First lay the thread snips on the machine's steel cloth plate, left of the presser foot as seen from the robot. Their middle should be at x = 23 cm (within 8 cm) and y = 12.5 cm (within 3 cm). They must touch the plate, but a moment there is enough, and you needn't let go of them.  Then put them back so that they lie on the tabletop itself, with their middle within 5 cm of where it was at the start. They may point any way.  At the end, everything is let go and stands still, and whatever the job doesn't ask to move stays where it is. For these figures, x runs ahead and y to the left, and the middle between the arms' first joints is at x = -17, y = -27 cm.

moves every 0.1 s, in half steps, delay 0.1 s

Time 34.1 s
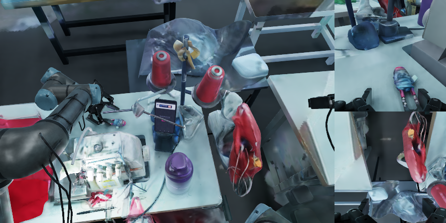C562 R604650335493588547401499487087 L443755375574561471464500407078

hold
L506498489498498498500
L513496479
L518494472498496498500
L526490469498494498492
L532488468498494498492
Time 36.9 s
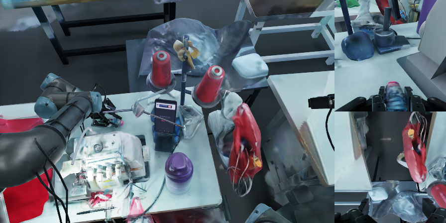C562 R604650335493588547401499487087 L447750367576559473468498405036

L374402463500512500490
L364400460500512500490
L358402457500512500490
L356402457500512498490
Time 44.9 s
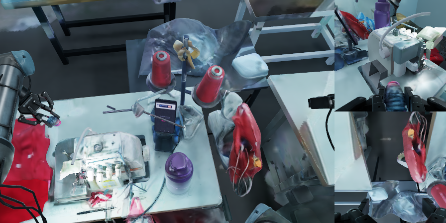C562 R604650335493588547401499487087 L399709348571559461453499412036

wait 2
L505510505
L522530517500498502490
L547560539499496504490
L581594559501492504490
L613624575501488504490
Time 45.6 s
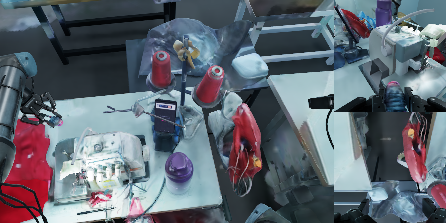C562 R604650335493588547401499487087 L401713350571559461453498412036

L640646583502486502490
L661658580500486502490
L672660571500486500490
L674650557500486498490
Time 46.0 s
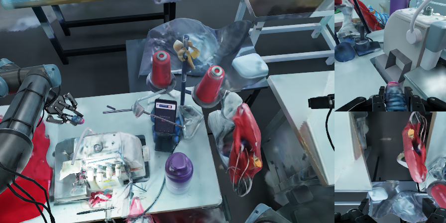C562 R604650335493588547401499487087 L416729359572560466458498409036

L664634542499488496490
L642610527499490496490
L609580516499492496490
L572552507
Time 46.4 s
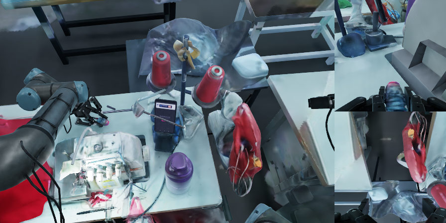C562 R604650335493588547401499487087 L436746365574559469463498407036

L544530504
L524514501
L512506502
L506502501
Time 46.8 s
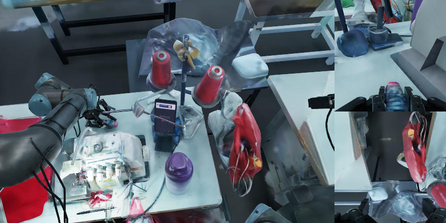C562 R604650335493588547401499487087 L442751366576558471465498406036

L504500501
hold
hold
hold
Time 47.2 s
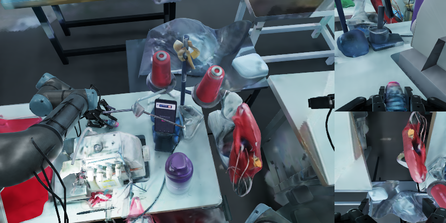C562 R604650335493588547401499487087 L443751366576558471465498406036

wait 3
L500508500
L500516500
L500518500
L500518500
L500512500500500500528
L500508500500500500528
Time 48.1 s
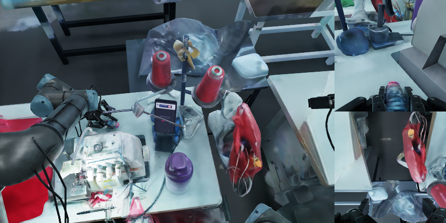C562 R604650335493588547401499487087 L443753366576558471465498406036

L500506500500500500528
L500504500500500500528
L500502500500500500524
L500502500500500500507
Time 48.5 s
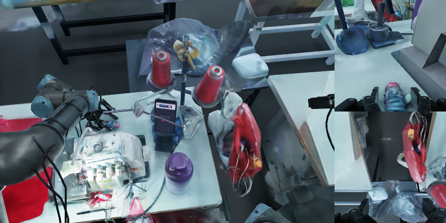C562 R604650335493588547401499487087 L443753366576558471465498406060

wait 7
L488478502
L475458505
L448436511
L423418518
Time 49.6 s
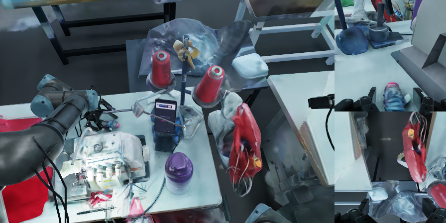C562 R604650335493588547401499487087 L442752366576558470465498406064

L402410523
L386406525
L375406528
L369406529
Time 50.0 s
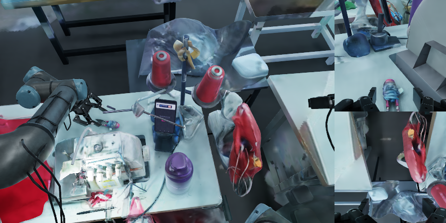C562 R604650335493588547401499487087 L432743368576558470465498406064

L398428521
L428454513
L459474507
L477486503
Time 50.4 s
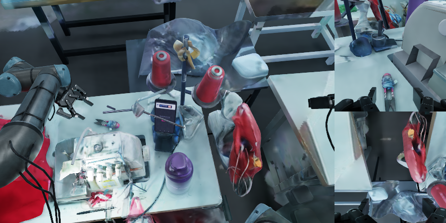C562 R604650335493588547401499487087 L419733371576558470465498406064

L488494502
L494498501
hold
hold
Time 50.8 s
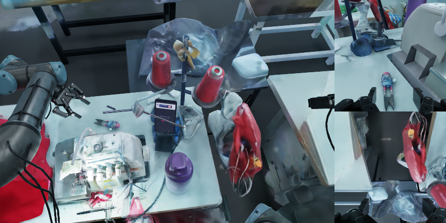C562 R604650335493588547401499487087 L417732372576558471465498406064

hold
L504502499
hold
hold
hold
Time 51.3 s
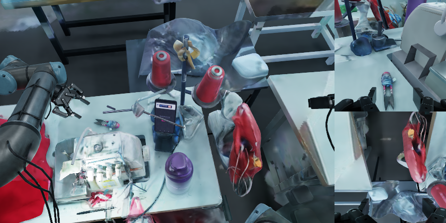C562 R604650335493588547401499487087 L417732371576558471465498406064

hold
hold
L500496502
L500496502
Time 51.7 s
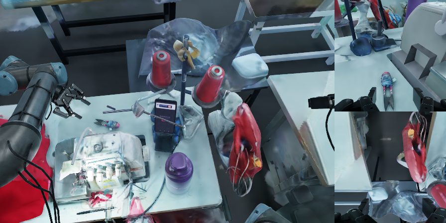C562 R604650335493588547401499487087 L417732371576558470465498406064

hold
hold
hold
hold
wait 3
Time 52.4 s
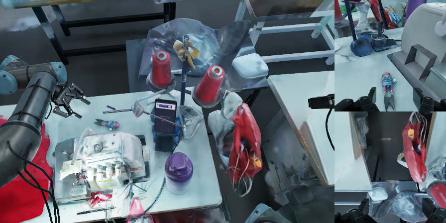C562 R604650335493588547401499487087 L417732372576558471465498406064

hold
hold
hold
hold
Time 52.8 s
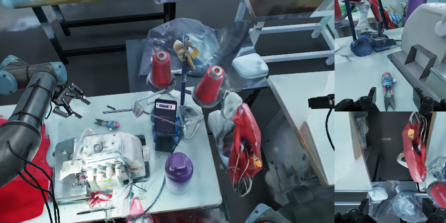C562 R604650335493588547401499487087 L417732372576558471465498406064

hold
hold
hold
hold
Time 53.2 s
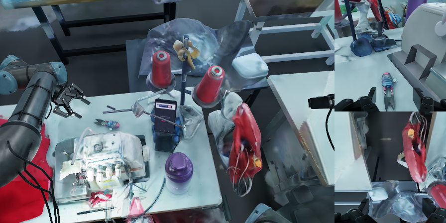C562 R604650335493588547401499487087 L417732372576558471465498406064

done
